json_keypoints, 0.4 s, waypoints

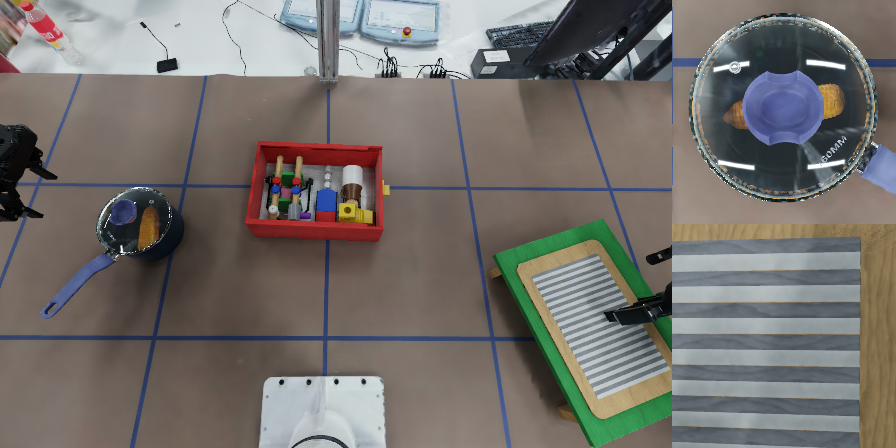R 255 -639 106, -3 8 -100, 31 -95 -8, 87. L 456 530 238, 0 0 -100, -100 0 0, 76. Camera 188 -20 788, 36 -1 -93, 0 -100 1
{"right": {"points": [258.2, -648.5, 225.1, 238.7, -588.1, 110.1, 271.4, -689.6, 101.0]}, "left": {"points": [455.9, 529.9, 358.0, 407.7, 530.0, 238.0, 504.0, 529.7, 238.0]}}

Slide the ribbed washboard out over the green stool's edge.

{"right": {"points": [249.8, -624.1, 225.9, 230.2, -563.4, 110.9, 263.1, -665.4, 101.8]}, "left": {"points": [455.8, 529.8, 358.0, 407.7, 529.9, 238.0, 504.0, 529.6, 238.0]}}
